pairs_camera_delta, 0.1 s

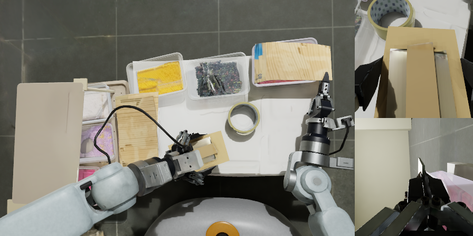R 400 -115 790, 22 -96 16, 10 19 98, 2. L 88 88 799, 74 -20 65, 31 95 -6, 86. Camera 910, -15 -1 -99

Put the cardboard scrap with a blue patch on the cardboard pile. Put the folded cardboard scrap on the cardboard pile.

R: position x=-12 y=+4 z=-25 rotation rx=+3.8 ry=+1.0 rz=-0.7 grip=-2 | L: position x=-28 y=-8 z=-8 rotation rx=-1.3 ry=-0.1 rz=-9.3 grip=-13
